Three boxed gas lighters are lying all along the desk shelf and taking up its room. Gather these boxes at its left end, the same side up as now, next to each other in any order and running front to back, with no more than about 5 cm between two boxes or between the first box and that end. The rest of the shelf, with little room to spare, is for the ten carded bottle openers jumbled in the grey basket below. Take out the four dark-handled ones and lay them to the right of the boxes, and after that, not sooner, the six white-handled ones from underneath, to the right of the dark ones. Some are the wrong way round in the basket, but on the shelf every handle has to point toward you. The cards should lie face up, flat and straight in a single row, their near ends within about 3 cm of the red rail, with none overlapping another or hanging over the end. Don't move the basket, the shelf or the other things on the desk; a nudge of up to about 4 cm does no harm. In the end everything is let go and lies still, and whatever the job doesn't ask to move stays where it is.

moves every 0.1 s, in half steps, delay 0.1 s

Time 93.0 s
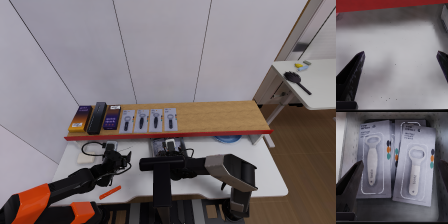C551 R502687342486558580598500517092 L443677335505559580600500494092

R512518505494508500460
R521534512488516499460
R527544518484520495460
R526544522486522497476
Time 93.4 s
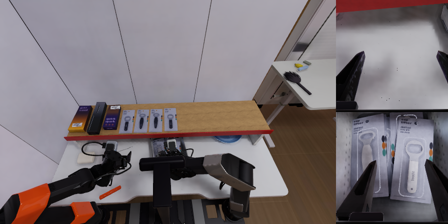C551 R504691342491562578599501511053 L443677335505559580600500494092

R524544522488524499488
R526544522486524497500
R519546516490516497500
R511546513494508498500
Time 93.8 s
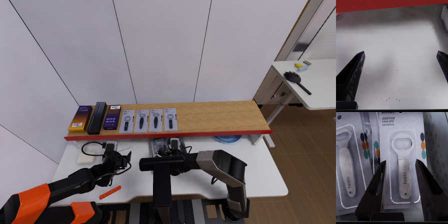C551 R509700346503569573600501495035 L443677335505559580600500494092

R504536506
R506528502
R504514502500502498465
R506508500500500498465
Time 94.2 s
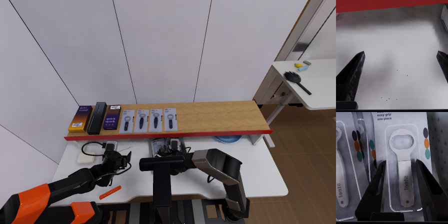C551 R509704347504569572600501494021 L443677335505559580600500494092

R504508500498500498479
R504508498496500498483
R504508498496500498483
R504508498498500498483
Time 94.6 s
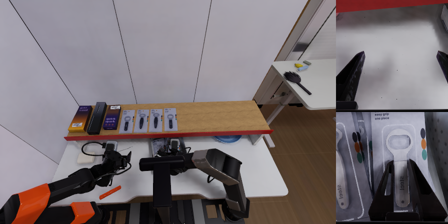C551 R508704347503569573600502494018 L443677335505559580600500494092

R504484498
R504460500
R500426502
R494396506504502506490
R491418507505502508490
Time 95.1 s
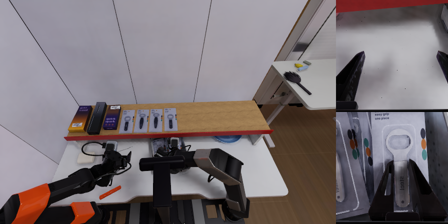C551 R510698346507571570600496494018 L443677335505559580600500494092

R494456506505500508490
R498484504504500504490
R500490502
R500490502
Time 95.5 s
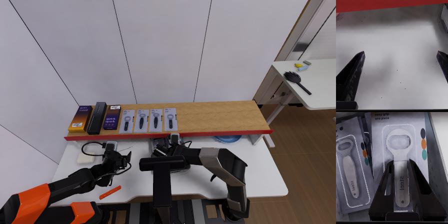C551 R509691346505570571600499494018 L443677335505559580600500494092

R498490502
R498492502
R500494502
R500496500
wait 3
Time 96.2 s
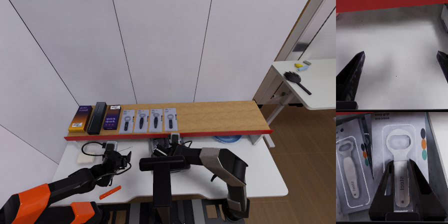C551 R509690346505570571600500493018 L443677335505559580600500494092

hold
R513494485
R529488468500496500490
R538484455
R542480453502496502490
R544480449502494502490
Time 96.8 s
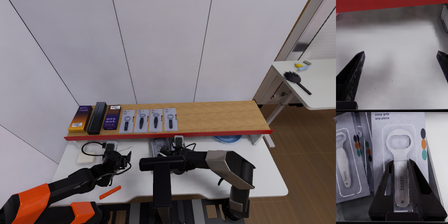C551 R514689341504570572600500495018 L443677335505559580600500494092

R548480446500494502490
R550476446502494500490
R552472448502494500490
R548462454502494502490
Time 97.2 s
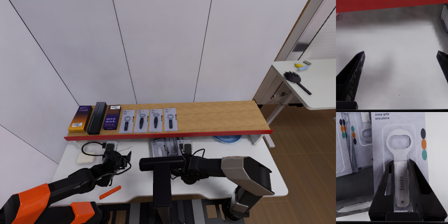C551 R523685331502569572600500498018 L443677335505559580600500494092

R545452461504496502490
R536438477506498502490
R525430486506498502490
R512424499508502505490
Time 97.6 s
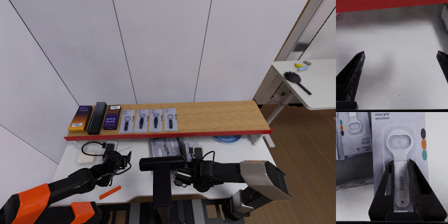C551 R533675325501567574600499499018 L443677335505559580600500494092

R503426508508504503490
R492440529506506502490
R484452547506510502490
R485474565502512500490
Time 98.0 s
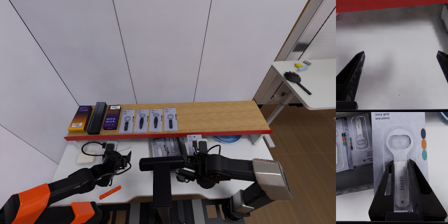C551 R533663328502564577600501497018 L443677335505559580600500494092

R484488573500508498490
R488494577498508500490
R490494577496506500490
R490494577
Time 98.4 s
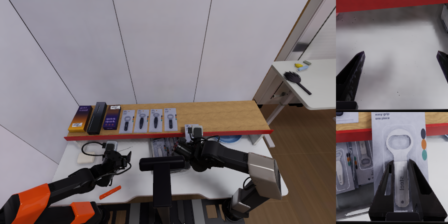C551 R530659341504563577600500495018 L443677335505559580600500494092

R490496577496502502490
R490498577
R492498580496502502490
R490504579494500500490
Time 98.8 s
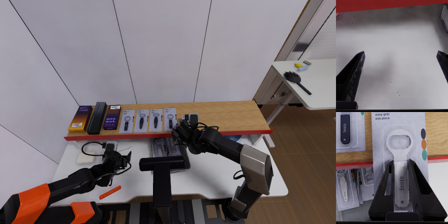C551 R527657356503566575600500496018 L443677335505559580600500494092

R489508581494500500490
R489518581494500500490
R490524579494500500490
R493538568494500500490
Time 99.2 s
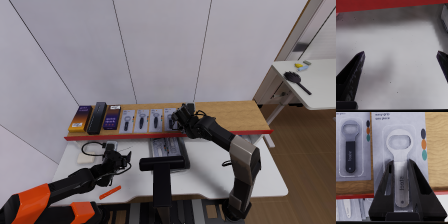C551 R525658368501568574600500499018 L443677335505559580600500494092

R493546558
R497558532496500498490
R501564512
R504554500
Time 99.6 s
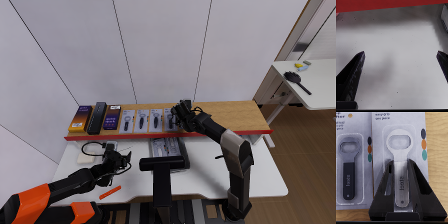C551 R523665377500568573600501499018 L443677335505559580600500494092

R506534500
R504514500500500500515
R504510500498500500515
R504508500498500498512
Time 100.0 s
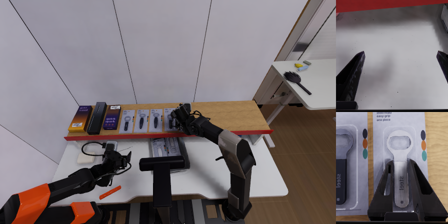C551 R523670377500568573600501499024 L443677335505559580600500494092

R504506500
R502506500
R502506500
R502506500
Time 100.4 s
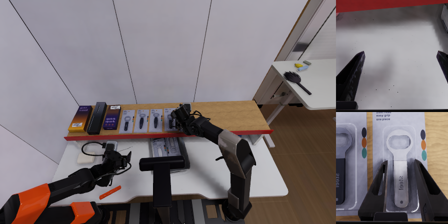C551 R523670377500568573600501499031 L443677335505559580600500494092

R502490496
R503476490
R500452480
R496430478
R491448485
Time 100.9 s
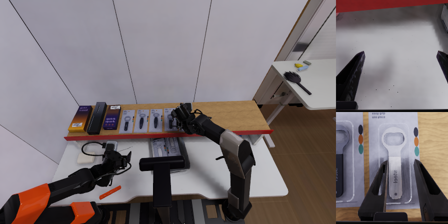C551 R525666375502570571600498499031 L443677335505559580600500494092

R491476493
R494494496
R496498498
R496500500
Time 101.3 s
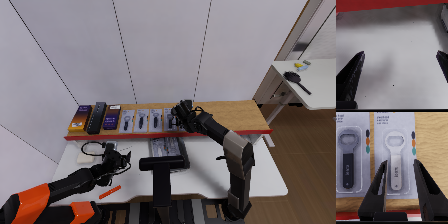C551 R524661373501569572600500499031 L443677335505559580600500494092

R496500500
R496500500
hold
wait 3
R492494473502498500540
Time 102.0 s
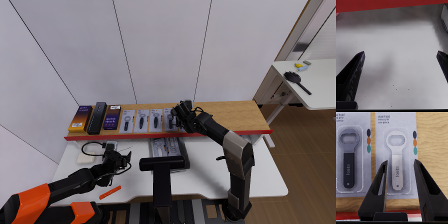C551 R524661373501569572600500499031 L443677335505559580600500494092

R486490447504496500540
R480488426506492500540
R482486422506490502528
R480492422506490502515
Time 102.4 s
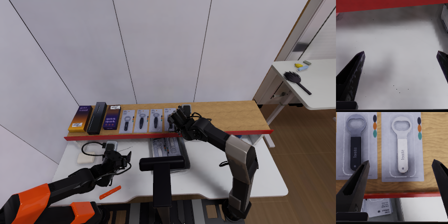C551 R521660364500567574600499501082 L443677335505559580600500494092

R480498424508490501505
R478516430508488501500
R475532436506488500500
R474548448504488500500
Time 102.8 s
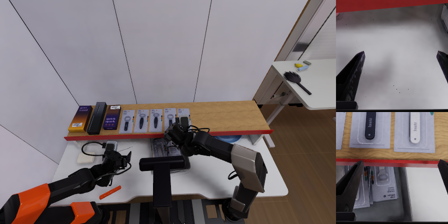C551 R517662351495563578600500506092 L443677335505559580600500494092

R469556457504488500500
R470562468504492498500
R468564473502492498500
R479544484500494498500
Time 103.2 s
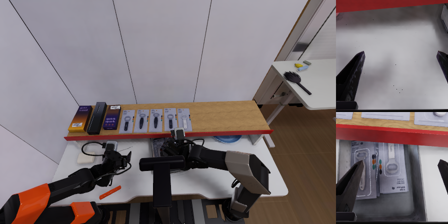C551 R510672344489559580599502513092 L443677335505559580600500494092

R483544489500496496500
R481542490502496498500
R479544488
R489532491
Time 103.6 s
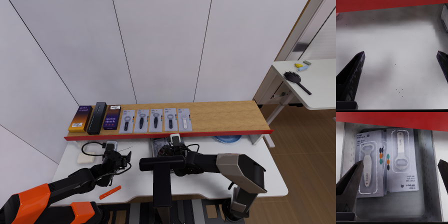C551 R506679342487559580599502515092 L443677335505559580600500494092

R491526493500496498500
R490522495
R493522493
R493520493
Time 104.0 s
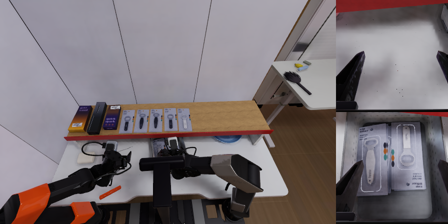C551 R504683341486559580599502516092 L443677335505559580600500494092

R492520495
R492520495500498498500
R494520496
R496518496
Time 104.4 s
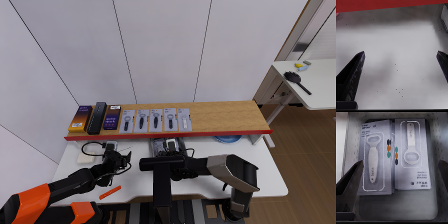C551 R502686340485558580599501517092 L443677335505559580600500494092

R498512498
R500506498
R502504498
hold
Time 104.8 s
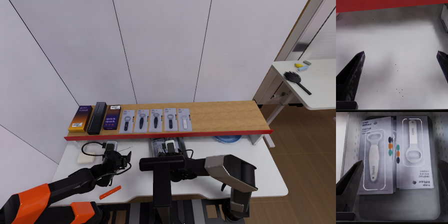C551 R501687340485558580598501517092 L443677335505559580600500494092

hold
hold
hold
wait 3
R486512503490492495460
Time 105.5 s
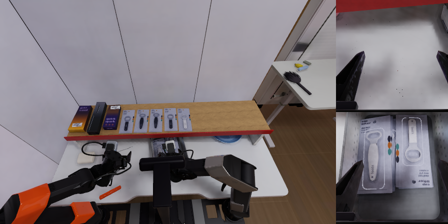C551 R502688340486559580598500518092 L443677335505559580600500494092

R472526504481486490460
R465532509477486486460
R467536513477488484473
R467538513477490484485
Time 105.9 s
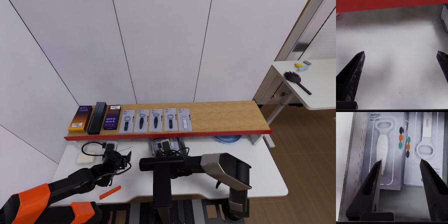C551 R495693340482571569596496528037 L443677335505559580600500494092

R467540513477490482495
R469536512481490484500
R471534512483490487500
R485538509489494489500
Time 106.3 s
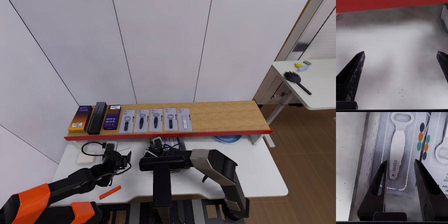C551 R489699341485581557593492537032 L443677335505559580600500494092

R495540510494500494500
R502534504
R504526502
R506514502500500500468
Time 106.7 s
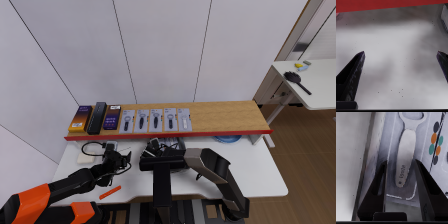C551 R488703341486582555592490537032 L443677335505559580600500494092

R506508502500500500468
R504508500496500498481
R504508500496500498481
R504508500496500498481
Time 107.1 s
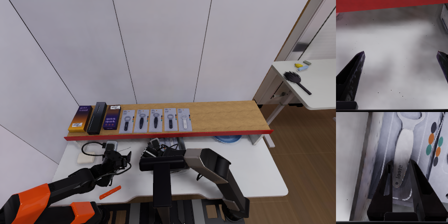C551 R488704342485581556593491537020 L443677335505559580600500494092

R502486500
R502462500
R500430500
R494402506
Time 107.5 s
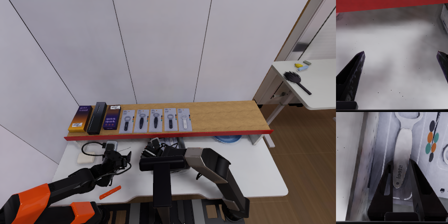C551 R490701341489584554592488538019 L443677335505559580600500494092

R492424505506500506490
R492460505506500506490
R498486500
R498494500
